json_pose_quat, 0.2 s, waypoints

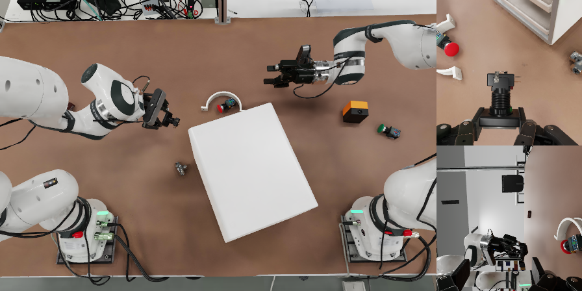R 507 -149 192, -3 100 0, 1 0 -100, 81. L 364 238 115, 1 -45 -89, -91 37 -20, 48. Camera -90 22 1040, 35 1 -94, -1 -100 -2
{"right": {"position": [0.507, -0.149, 0.192], "rotation": [0.707, -0.707, -0.014, 0.008], "gripper": 0.081}, "left": {"position": [0.364, 0.238, 0.115], "rotation": [0.119, 0.527, -0.818, 0.198], "gripper": 0.048}}

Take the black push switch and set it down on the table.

{"right": {"position": [0.515, -0.142, 0.188], "rotation": [0.706, -0.708, -0.006, 0.003], "gripper": 0.082}, "left": {"position": [0.383, 0.202, 0.121], "rotation": [0.189, 0.608, -0.736, 0.231], "gripper": 0.008}}
